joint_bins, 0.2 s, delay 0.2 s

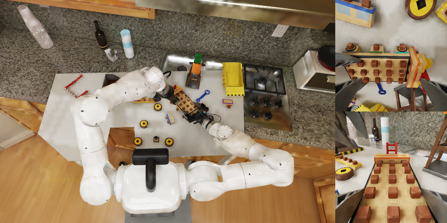R joints -109 12 71 -120 79 -24 0, 467 -209 71, 79 55 -27, 57 -82 0, 86. L joints -42 -84 44 -79 50 -42 12, 503 -112 143, 26 -38 -89, 83 56 0, 86. Camera -117 -39 1085, 48 -3 -88, -3 -100 2

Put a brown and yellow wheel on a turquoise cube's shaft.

126 124 132 129 126 131 128 255 128 128 128 128 128 128 128 255
